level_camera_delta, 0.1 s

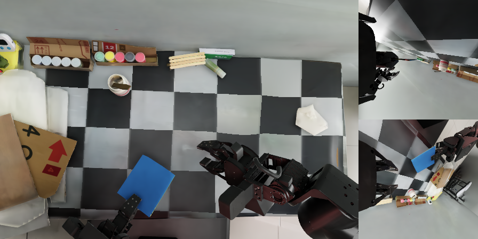R 91 665 -43, -71 66 25, -19 -51 84, 40. L -95 750 -179, 56 15 82, -18 -94 29, 2. Camera 862, 4 100 7, 100 -4 0

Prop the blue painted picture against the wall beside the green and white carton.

R495497504505495498499 L506492522494499495498
